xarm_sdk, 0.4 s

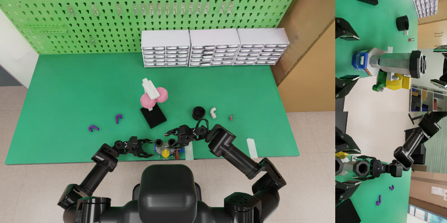R 376 0 202, -5 88 -48, 99 9 7, 57. L 380 87 47, 10 -90 -42, -99 -13 2, 72. Camera 28 -7 1248, 45 0 -89, 0 -100 0
right.set_servo_cartesian([375.9, 0.2, 201.7, 171.5, -61.2, 102.6])
right.set_gripper_position(454)
left.set_servo_cartesian([380.0, 87.0, 47.4, 176.7, -65.3, -79.7])
left.set_gripper_position(568)

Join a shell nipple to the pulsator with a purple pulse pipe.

right.set_servo_cartesian([381.4, -18.5, 220.7, 157.2, -60.3, 120.6])
right.set_gripper_position(463)
left.set_servo_cartesian([375.3, 133.3, 56.4, 165.7, -61.8, -52.9])
left.set_gripper_position(573)
